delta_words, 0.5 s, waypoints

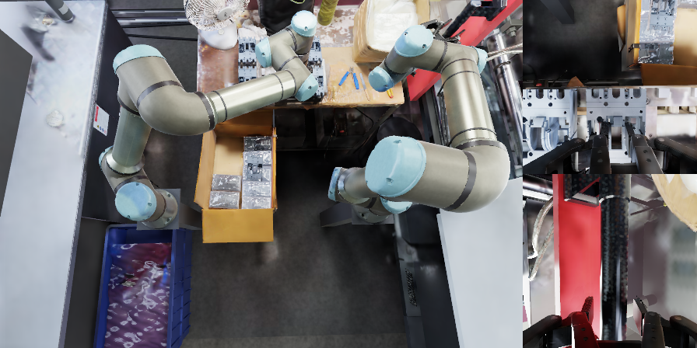R 603 730 654, 80 0 60, -60 0 80, 48. L 128 994 631, 0 100 0, -100 0 -2, 20. Camera 1109, 0 97 24, 100 0 0

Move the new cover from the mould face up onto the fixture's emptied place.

R right 1 near 8 cw 2 close 1 L right 0 open 25
